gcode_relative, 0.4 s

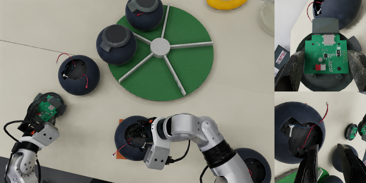R 250 4 156, -12 61 -78, -9 78 62, 25. L 266 285 107, 93 7 -35, -24 -61 -75, 56. Camera 140 -23 842, 32 7 -95, 21 -98 0

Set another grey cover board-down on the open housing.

T1 G91 G1 X-2.8 Y-13.9 Z26.5 A10.6 B4.4 C-1.4 S47.7
T2 G91 G1 X-2.7 Y-86.1 Z29.1 A5.4 B-14.0 C-26.0 S39.7
